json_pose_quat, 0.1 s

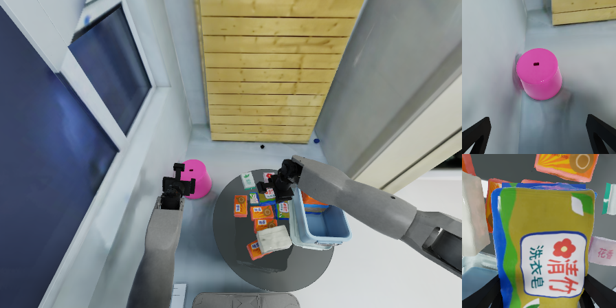R 521 -127 190, -3 14 -99, 98 20 0, 63. L 590 297 202, 78 9 -62, -1 -99 -15, 89. Base. Camera 157 60 942, 62 1 -78, 1 -100 -1
{"right": {"position": [0.521, -0.127, 0.190], "rotation": [0.055, -0.630, -0.773, -0.045], "gripper": 0.063}, "left": {"position": [0.590, 0.297, 0.202], "rotation": [0.067, -0.901, 0.037, -0.428], "gripper": 0.089}, "base": [0.000, 0.000, 0.000]}

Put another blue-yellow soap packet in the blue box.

{"right": {"position": [0.511, -0.147, 0.211], "rotation": [0.057, -0.640, -0.764, -0.051], "gripper": 0.043}, "left": {"rotation": [0.067, -0.901, 0.037, -0.427]}, "base": [0.000, 0.000, 0.001]}
